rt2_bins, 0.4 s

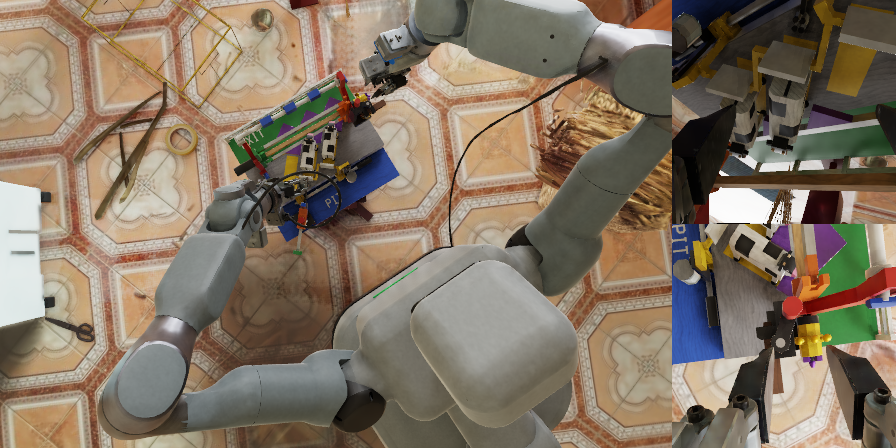R 477 -176 537, 8 35 -93, 99 -13 4, 32. L 425 86 430, 15 -46 -87, 56 77 -31, 78. Camera 223 91 1533, 4 -3 -100, -56 -83 0

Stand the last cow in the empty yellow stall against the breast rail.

0 128 142 127 123 136 122 173 111 157 134 112 156 145 57
